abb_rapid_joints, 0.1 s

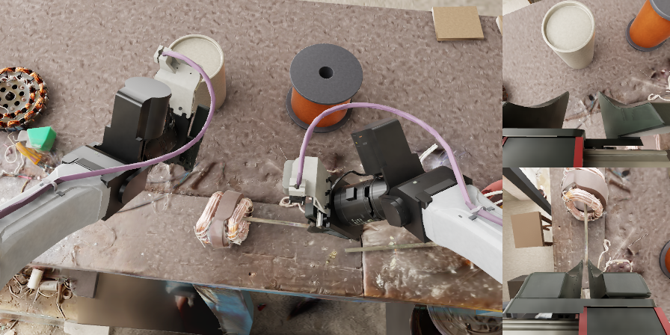R joints 25 93 53 -22 -37 -48, 275 -89 55, 8 71 -70, 99 -12 -1, 10. L joints -26 99 60 2 -6 2, 423 125 91, 76 -25 -60, -37 -92 -9, 62. Camera -4 5 845, 43 0 -90, 0 -100 0
T_ROB_R: MoveAbsJ [25.5,92.6,52.6,-21.9,-37.4,-47.7], vmax, fine, tool0;
T_ROB_R: g_MoveTo 9.8;
T_ROB_L: MoveAbsJ [-25.9,98.7,59.8,2.0,-6.5,1.9], vmax, fine, tool0;
T_ROB_L: g_MoveTo 62.2;

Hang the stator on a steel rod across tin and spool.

T_ROB_R: MoveAbsJ [27.9,94.8,53.6,-19.7,-34.5,-44.0], vmax, fine, tool0;
T_ROB_R: g_MoveTo 0.0;
T_ROB_L: MoveAbsJ [-21.6,96.7,56.5,-0.8,12.5,15.5], vmax, fine, tool0;
T_ROB_L: g_MoveTo 57.5;
